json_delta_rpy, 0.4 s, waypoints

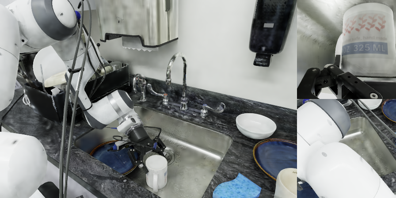R 452 -12 -69, -19 -83 -52, 98 -21 -3, 85. Camera 30 -374 500, 66 60 -45, 66 -75 -4

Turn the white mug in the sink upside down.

{"arm": {"position": {"x": 1.8, "y": 28.2, "z": 30.0}, "rotation": {"roll": 2.3, "pitch": -0.2, "yaw": -0.3}, "grip": 1.00}}
